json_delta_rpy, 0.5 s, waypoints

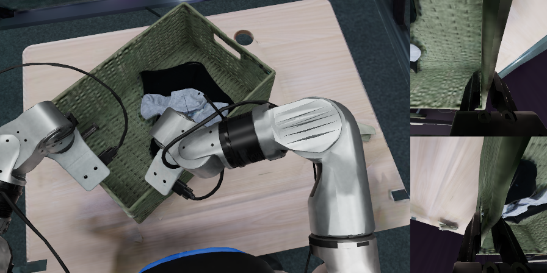R 273 -30 138, 14 -20 -97, 77 64 -2, 12. L 318 196 135, 15 13 -98, -55 83 3, 11. Camera 83 -2 734, 33 -7 -94, -20 -98 0

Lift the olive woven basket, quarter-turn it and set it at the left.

{"right": {"position": {"x": 28.6, "y": 28.8, "z": 0.6}, "rotation": {"roll": -0.2, "pitch": -0.5, "yaw": 17.8}, "grip": 0.00}, "left": {"position": {"x": -53.7, "y": 30.2, "z": 3.1}, "rotation": {"roll": -0.8, "pitch": -0.5, "yaw": 20.2}, "grip": 0.01}}
